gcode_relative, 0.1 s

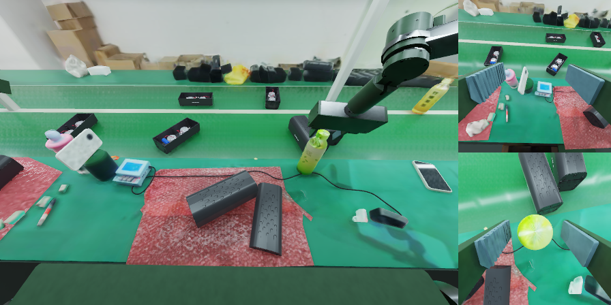R 555 -310 195, 47 -10 -88, -21 -98 0, 68. L 421 474 410, 79 -1 -62, 1 -100 4, 86. Base. Head 0 46. Camera 139 -2 527, 70 1 -71, 1 -100 -1

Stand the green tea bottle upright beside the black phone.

T1 G91 G1 X0.0 Y0.7 Z-0.2 A-0.2 B0.1 C0.1 S27.0
